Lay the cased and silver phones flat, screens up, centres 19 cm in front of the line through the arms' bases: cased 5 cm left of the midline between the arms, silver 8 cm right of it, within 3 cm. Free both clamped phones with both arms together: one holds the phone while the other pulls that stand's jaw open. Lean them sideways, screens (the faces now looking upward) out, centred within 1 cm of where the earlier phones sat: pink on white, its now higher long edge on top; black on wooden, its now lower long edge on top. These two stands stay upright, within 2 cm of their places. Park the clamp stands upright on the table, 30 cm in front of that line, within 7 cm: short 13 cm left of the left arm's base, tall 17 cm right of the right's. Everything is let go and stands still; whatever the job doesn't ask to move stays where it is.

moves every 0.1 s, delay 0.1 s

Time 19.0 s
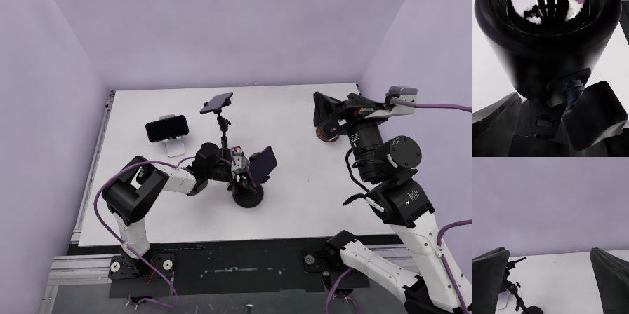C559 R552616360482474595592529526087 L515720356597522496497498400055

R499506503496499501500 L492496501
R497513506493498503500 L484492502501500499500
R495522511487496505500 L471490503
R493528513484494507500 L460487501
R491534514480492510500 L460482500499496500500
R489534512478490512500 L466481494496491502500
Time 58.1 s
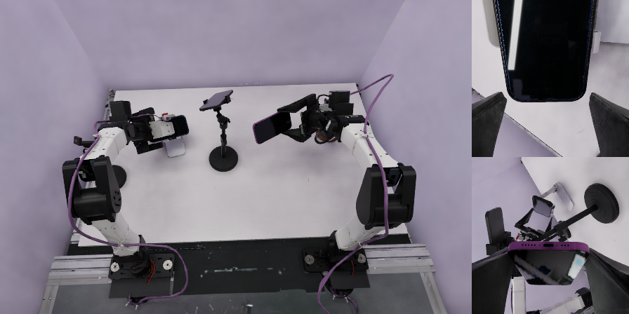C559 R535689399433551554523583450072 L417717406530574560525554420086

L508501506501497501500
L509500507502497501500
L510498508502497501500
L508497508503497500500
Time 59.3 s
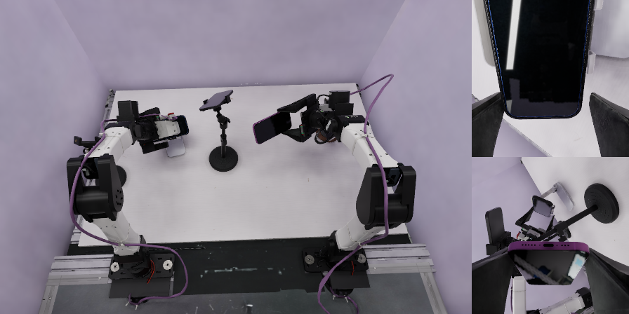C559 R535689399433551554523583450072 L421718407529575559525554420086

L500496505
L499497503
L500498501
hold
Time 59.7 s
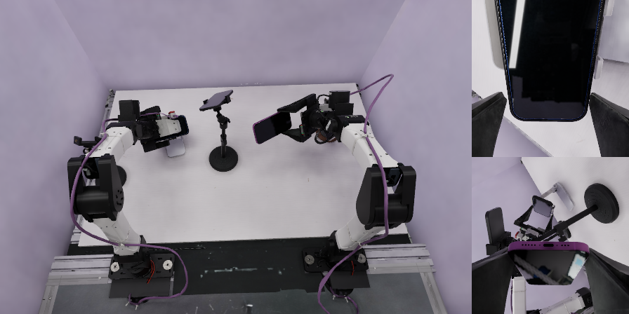C559 R535689399433551554523583450072 L421717409528574561527555421086

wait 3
L501499499
L502499499
L503499499
L504499499
L503499499
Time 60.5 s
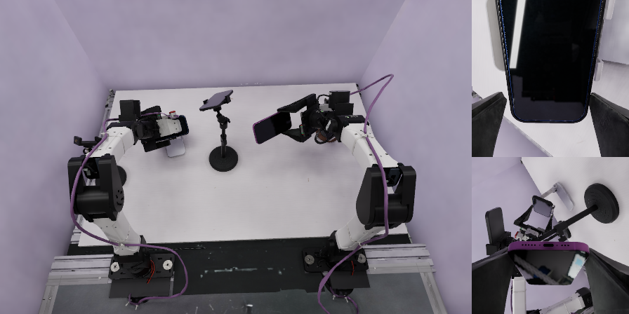C559 R535689399433551554523583450072 L422717409528574561527556421086

hold
L500499499500500500460
L499499499500500500460
L499499499500500500460
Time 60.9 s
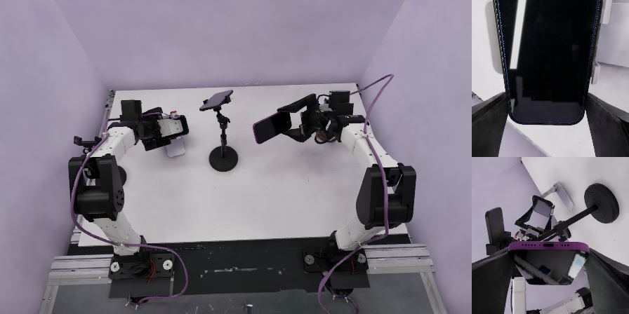C559 R535689399433551554523583450072 L423717409528574561526555421077

L499499499500500500460
L499499499500500500460
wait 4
L498491505
L497483511501500500490
L496470511
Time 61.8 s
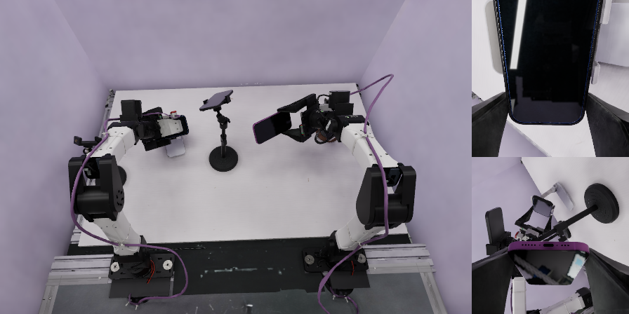C559 R535689399433551554523583450072 L423717409528574561526555421077

L497461511
L506470494498497499490
L515481477493492498490
L515491474492492497490
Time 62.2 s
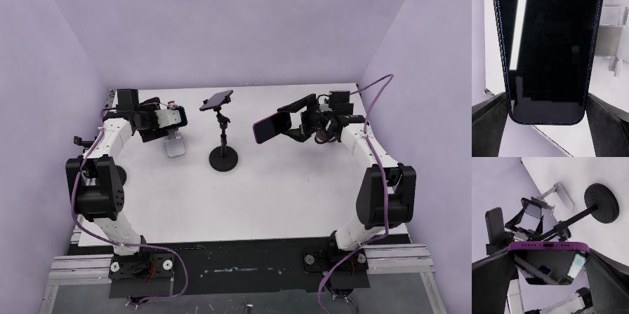C559 R535689399433551554523583450072 L422708411527574561528555421077

L521496469492489497490
L523503467492487496490
L520510467491485496490
L521514464490483496490
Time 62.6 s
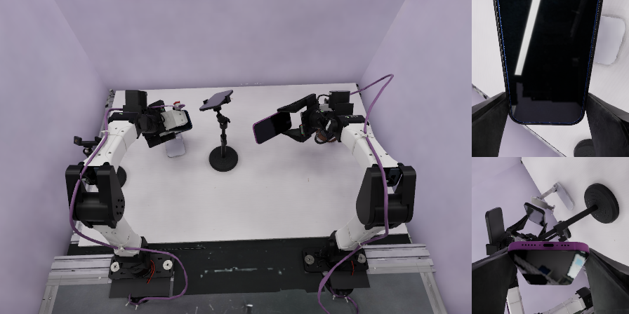C559 R535689399433551554523583450072 L429708402524579557536548420077

L520513465491481496490
L519511465492481496490
L522509464493481496490
L523508465494481496490
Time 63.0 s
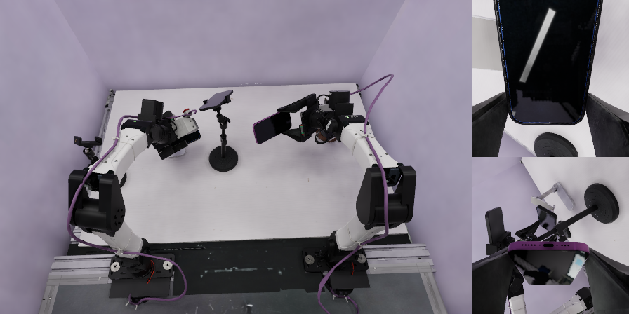C559 R535689399433551554523583450072 L437712392519584551548538421077

L523509463494480496490
L515506474496484496490
L514506473496483496490
L516505472496483496490
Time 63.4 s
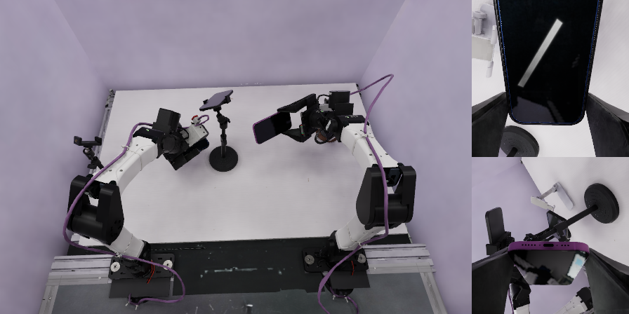C559 R535689399433551554523583450072 L446715382515587548559531425077

L521507466496481496490
L518505472497486497490
L518504471497485496490
L516503471497483496490
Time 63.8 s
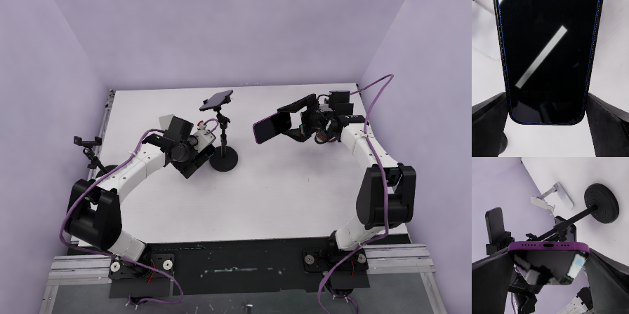C559 R535689399433551554523583450072 L453717374513588545569525432077

L519504465496480496490
L514503472497485497490
L515503471497484497490
L513503470497482497490
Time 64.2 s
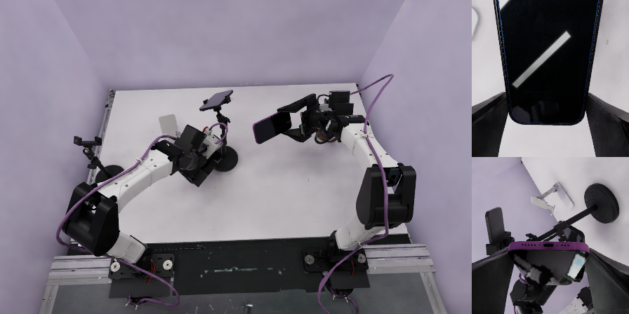C559 R535689399433551554523583450072 L461718365512589543577519439077

L516502466497481497490
L520502461497481496490
L520502461497480496490
L516502464497479497490
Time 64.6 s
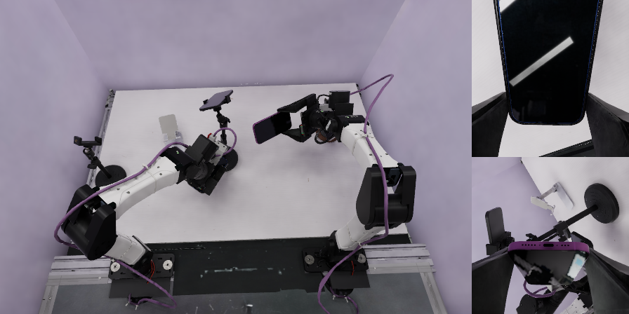C559 R535689399433551554523583450072 L469718355511590541585513449077

L515502464498478497490
L515502464498478497490
L514501468499479497490
L514502468499479496490
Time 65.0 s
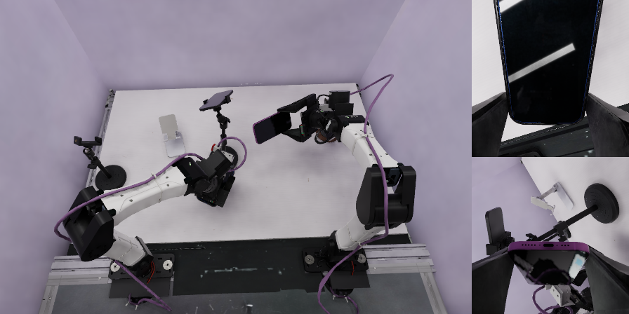C559 R535689399433551554523583450072 L477718343509592538592507462077

L513504469500478496490
L511504473501480497490
L505513483502484499490
L498521493502488501490
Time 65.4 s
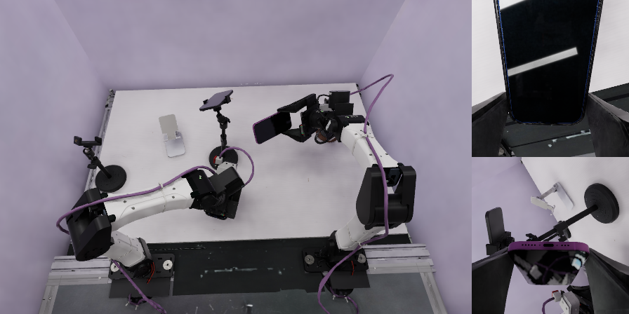C559 R535689399433551554523583450072 L484719332510592537597499475077

L493526501503491503490
L493527503503493504490
L497520506504495503490
L498517507504497502490
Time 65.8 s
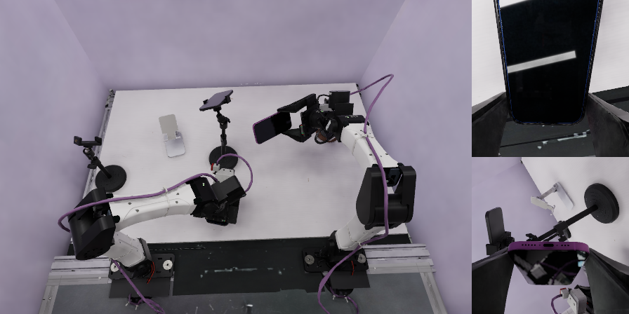C559 R535689399433551554523583450072 L483724330508593536598499482077

L498515507505498502490
L496516506505498503490
L495517505504499504490
L495517505504499504490
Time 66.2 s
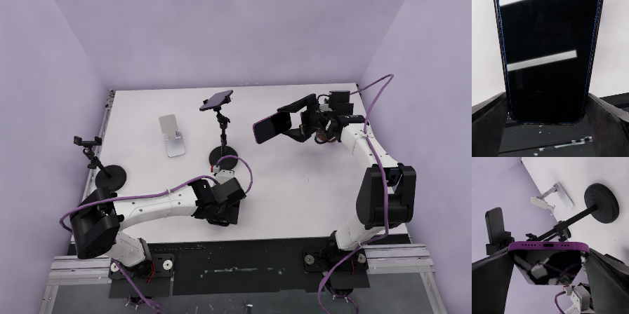C559 R535689399433551554523583450072 L484727330508593537599498484077

L495517505504499504490
L495514505504499504490
L495510505504499503490
L495508505504499503490
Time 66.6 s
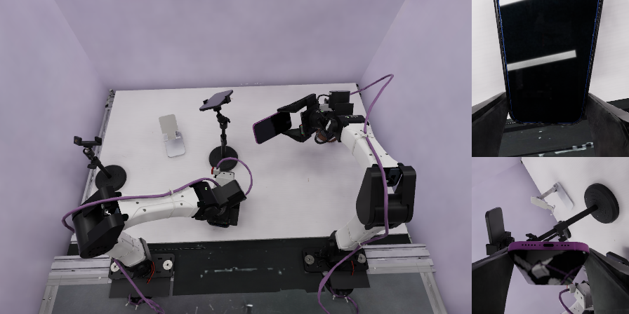C559 R535689399433551554523583450072 L484730330508593537599498484077

L494507505504499504490
L494507505504499504490
L494506505504499504490
L494506504503499504490
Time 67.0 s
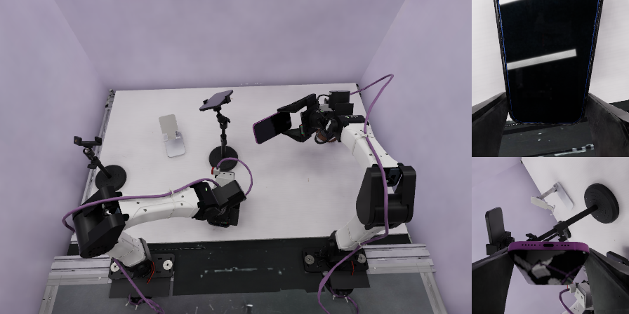C559 R535689399433551554523583450072 L484730330508592538599498484077

L495505503502499503490
L497502502
L499501501
hold
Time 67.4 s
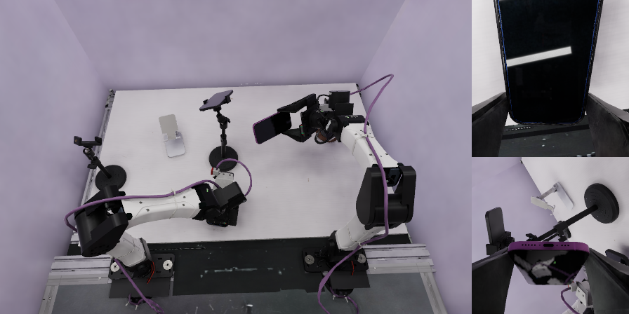C559 R535689399433551554523583450072 L483732331505592540599502485077

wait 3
L500505499
L501510500
L501514500499499500490
L501515500
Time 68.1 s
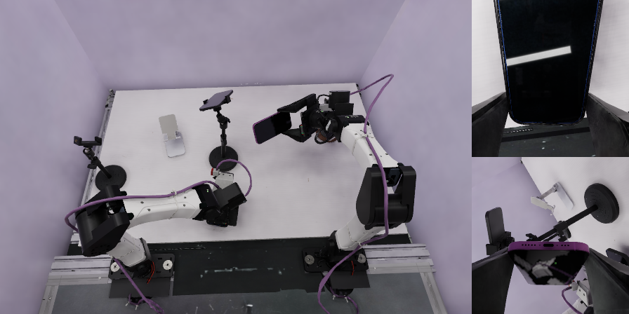C559 R535689399433551554523583450072 L483733331504592540599502485077

L502512500
L503509501
L503507501
L503506501
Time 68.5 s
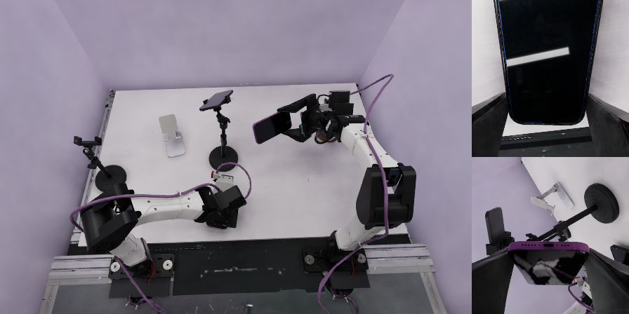C559 R535689399433551554523583450072 L482737331503592540599503486077

L502504500
L501502500
L501500500500500499514
L501500500500500499510
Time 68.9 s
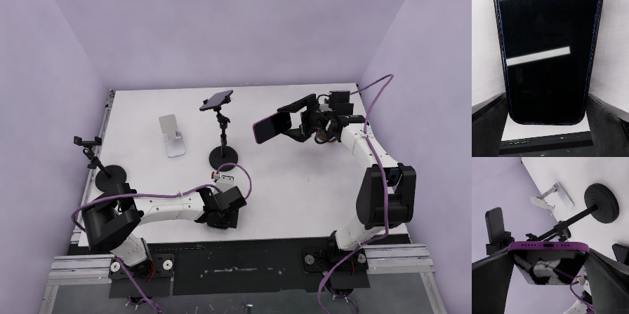C559 R535689399433551554523583450072 L483739331504592540599502486077

L500500500499500499510
hold
L498500498
L498501497
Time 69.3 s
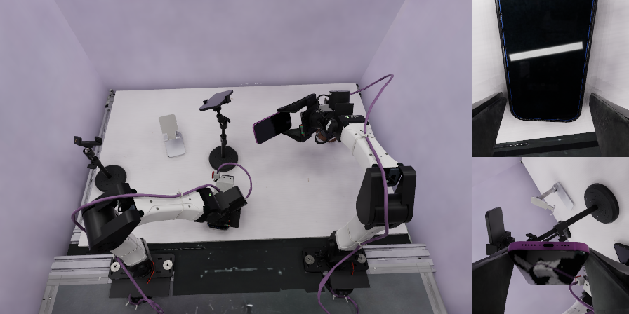C559 R535689399433551554523583450072 L483739332505591541599501486086

L498501497
L498501497
L498500497
L499491494
L499482491500501499500
L498469487
L500458484
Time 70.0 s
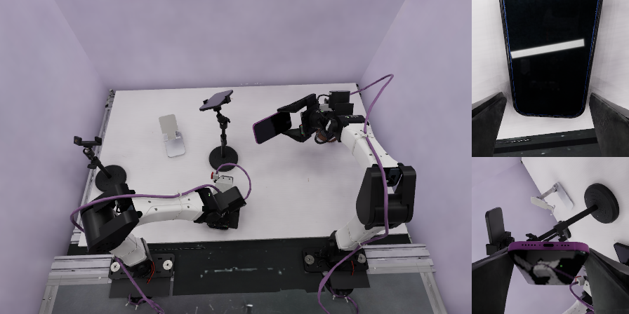C559 R535689399433551554523583450072 L482737330504592540599502486086

L494452492503504503500
L487450502506508508500
L484465506506507509500
R490501495499498499490 L477468512509511514500
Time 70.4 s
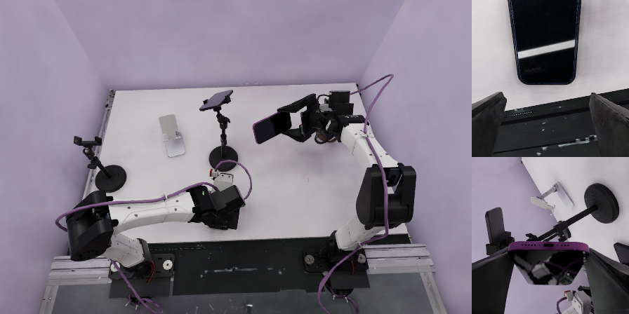C559 R535689399433551554523583450072 L483726327507591540599500483086

R480502491499496497490 L473469517510514518500
R468503484499494494490 L472463522512517519500
R460504480498493492490 L474458524513518519500
R468503482498495492490 L476464522512515516500
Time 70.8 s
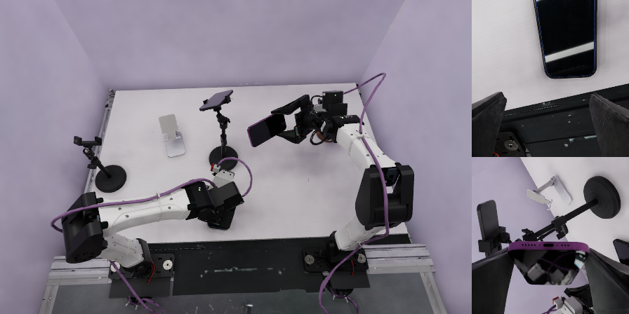C559 R530689397432552552526583451072 L477719329501590545595513472086

R470502482499496491490 L477465521511514516500
R471500483500497491490 L477466520511513516500
R468498482501496490490 L478465520511513515500
R464496480501495490490 L477459522512514516500
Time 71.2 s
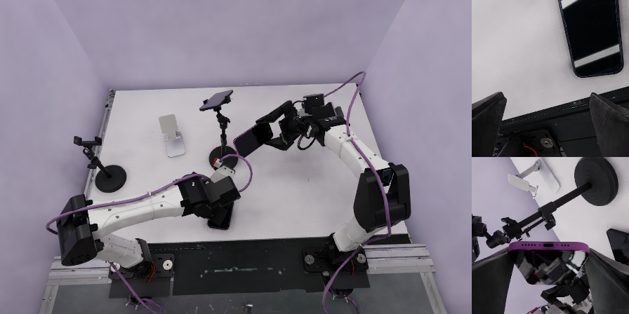C559 R517692389431558543537579452072 L471711333496585552587529459086

R465496480501495490490 L475455523513516518500
R477495488501498492490 L480462520511513515500
R482498490501499493490 L480464519510512515500
R485499493500500493490 L480465518510511516500
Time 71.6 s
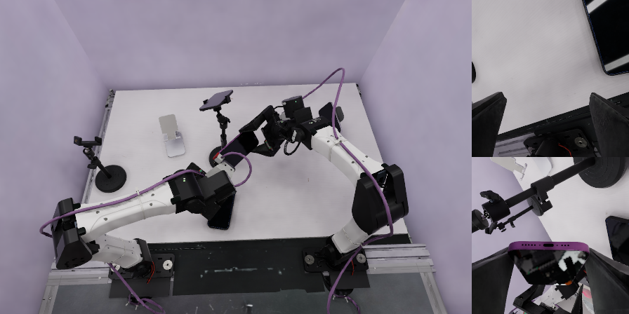C559 R505692382432563537547577456072 L466702337493580559576542451086

R490499496500501494490 L481465517510511515500
R493497499500501496490 L483465516510510513500
R499499503500503497490 L494468512511508511500
R502501505500504498490 L505470510512507509500
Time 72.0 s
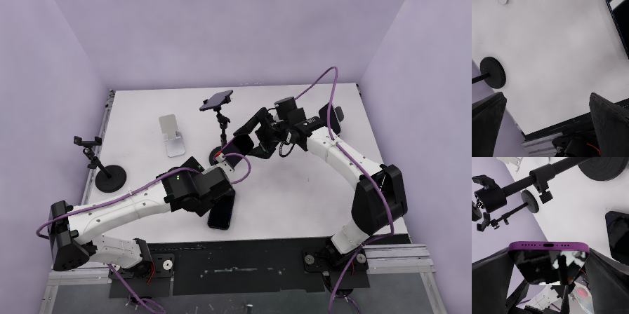C559 R502692379433565536550576458072 L462696340491576564565553446086

R502500505500503498490 L519469508515508509500
R501500505500503498490 L528469506518509510500
R501500504 L534467505520509512500
R500499503 L534466505522508511500
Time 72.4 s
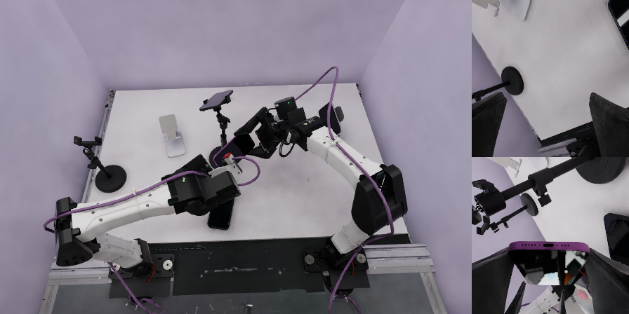C559 R502692380435566538551575457072 L468689341492568572556563447086

L525469507519505508500
L516479516514502505500
R499502500 L509486523510500503500
R499502499 L510491526508499502500
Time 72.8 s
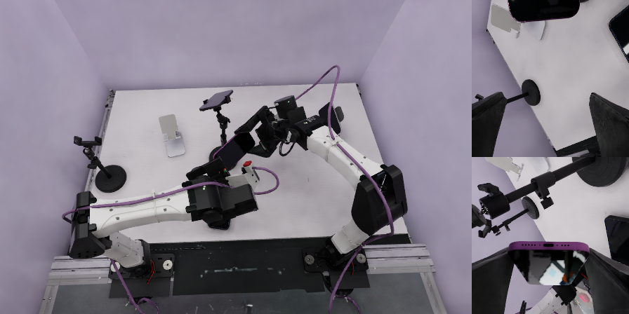C559 R503691380436566539550575457072 L476685341493559581547573451086

R499502500 L511493526507499501500
R499502500 L511494521506500501500
L510493518506500500500
L509493517505500500500
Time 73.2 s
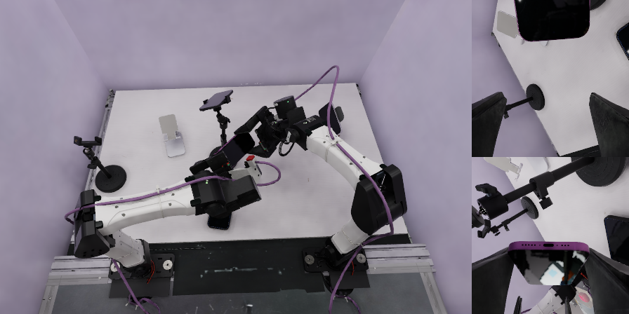C559 R502692380436566539551574457072 L477685346492557582546575452086

L508494517505499500500
L507496517505499500500
L508496516504500500500
L507496515504500500500
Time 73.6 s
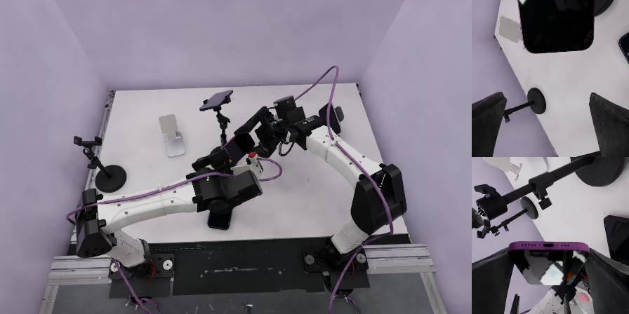C559 R502692380436566539551574456072 L479685349492556582546575453086

L506497512504500501500
L505498509503500501500
L504498507503499501500
L503498507
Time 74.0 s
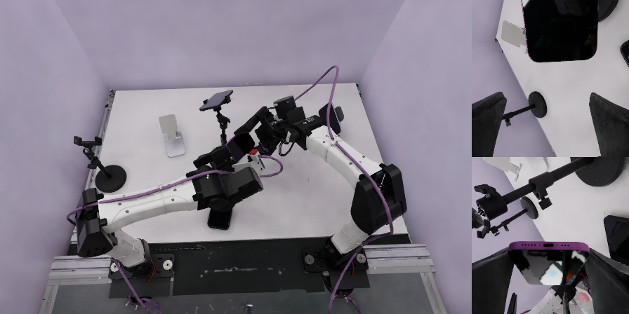C559 R502692380436566539551574456072 L479685351493555583546576454086

L503498506
L502497506
L502496506
L501494505
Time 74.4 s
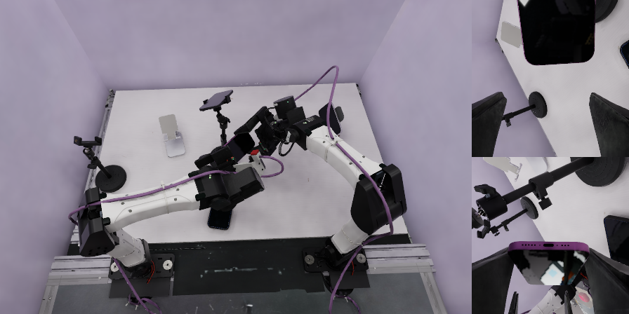C559 R502692380436566539551574456072 L480686352493555583545576453086

L501494504
L501495502
L501496501
L501497500
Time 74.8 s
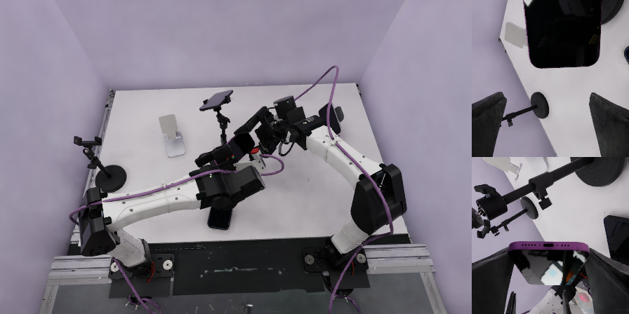C559 R502692380436566539551574456072 L480685353491554584545577456086

hold
hold
hold
hold
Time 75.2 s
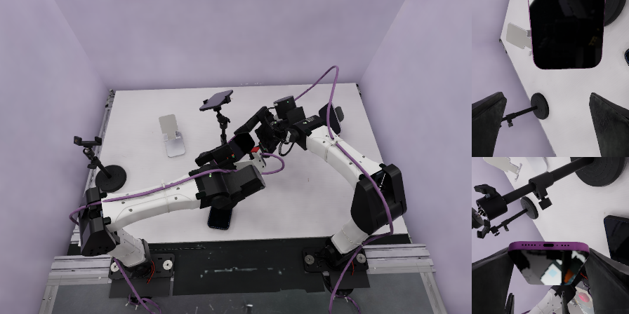C559 R502692380436566539551574456072 L480684353492553585546577456086

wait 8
L501507500500500498500
L502513500501500496500
L504519501502500494500
L504523501503500492500
L505514502503500492500
L506504504503500492500
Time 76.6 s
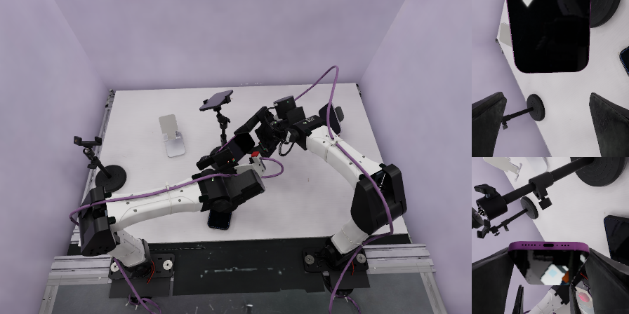C559 R502692380436566539551574456072 L480690353492553585546577456086

L507496505503500492500
L506496506502500494500
L506497508501500495500
L507497511501500496500
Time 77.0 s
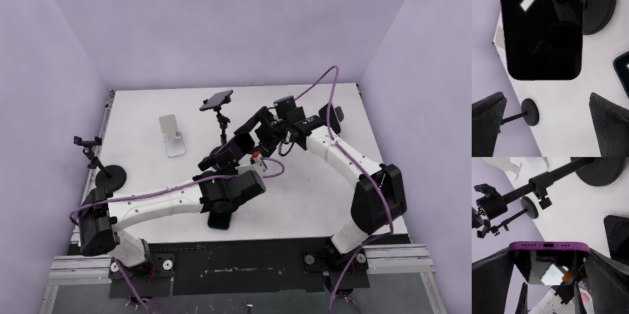C559 R502692380436566538551574456072 L482691354494552585549576458086

L510498513501500497500
L513498513501500497500
L512499510500501497500
L511498509500501496500
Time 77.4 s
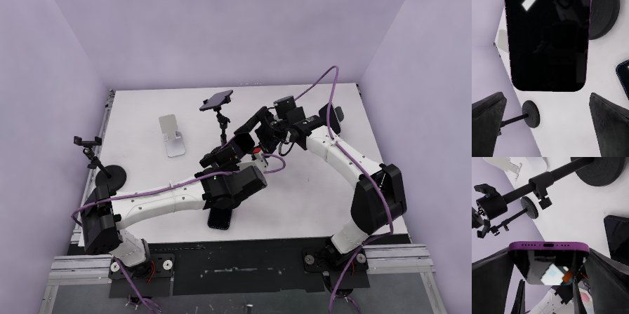C559 R502692380436566538551574456072 L483691357493551586550576459086

L510497509500501496500
L511498509500501496500
L512499509500501496500
L512500509499501496500
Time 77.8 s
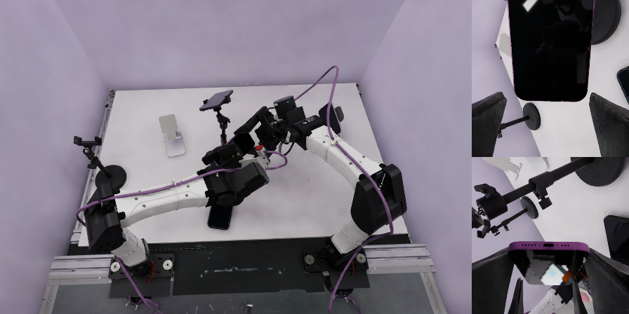C559 R502692380436566538551574456072 L484690359493550586550577459086

L510499508499501496500
L510499507499501496500
L509500506499502496500
L509500504499502496500
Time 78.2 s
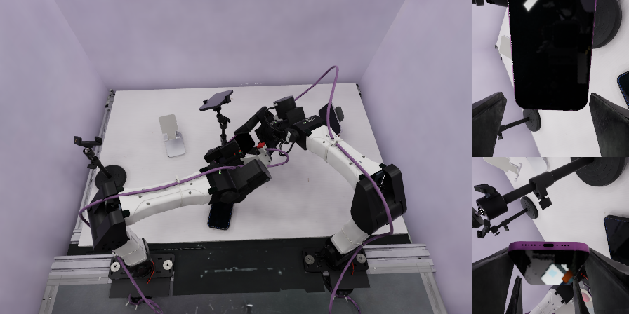C559 R502692380436566538551574456072 L486691361492550586550577460086

L508500504499502496500
L507500503499501496500
L507500503499501496500
L507500503499501496500
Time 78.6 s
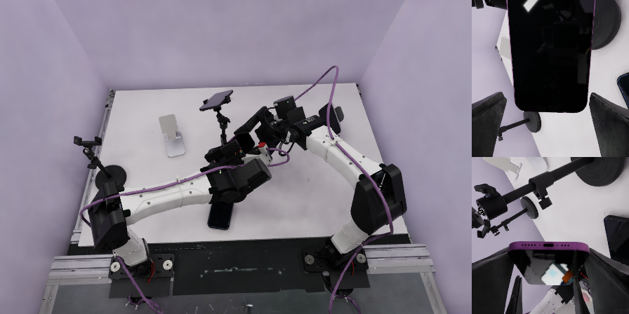C559 R502692380436566538551574456072 L486691361492550586550577459086

L506500502499501496500
L505499502500501496500
L504499501500501497500
L503499501
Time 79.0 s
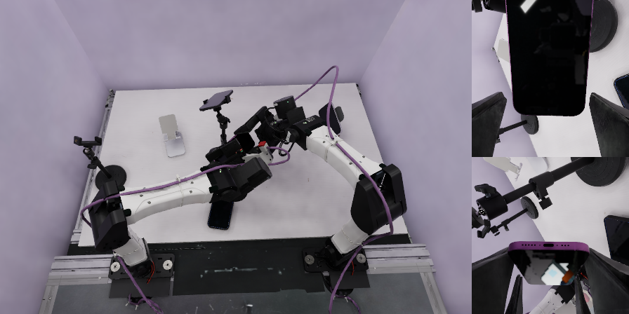C559 R502692380436566539551574457072 L487691362494551586551575459086

hold
hold
hold
hold
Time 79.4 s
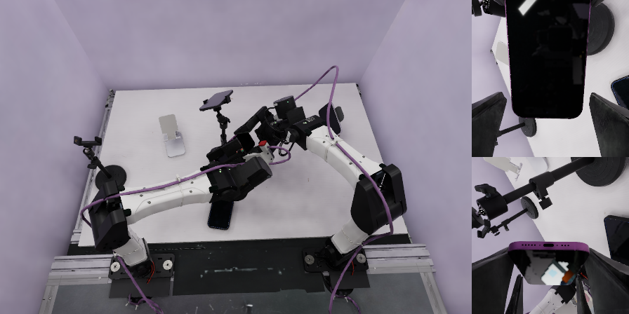C559 R502692380436566539551574457072 L488691362495551586552575458086

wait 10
L499500499500500500460
L499500499500500500460
L499500499500500500460
L499500499500500500460
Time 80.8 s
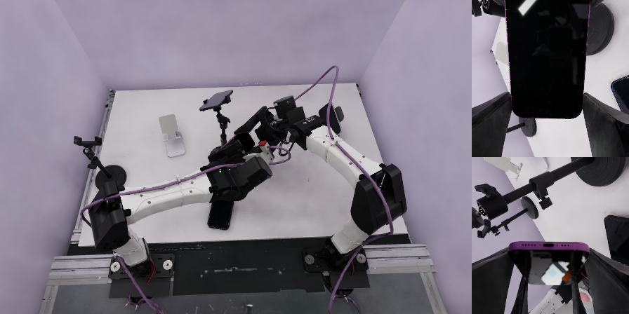C559 R502692380436566539551574456072 L488691362495551586552575458071

L499500499500500500460
L499500499500500500460
hold
hold
R500500500500500500516
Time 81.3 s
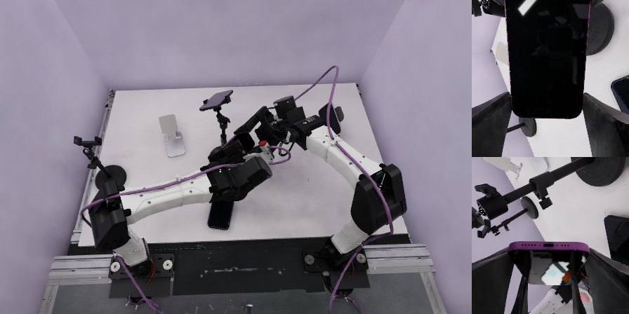C559 R502692380436566539551574456072 L488691362495551586552575458071

R500500500500500500516
R500500500500500500515
R502502500
R503503499 L499498500
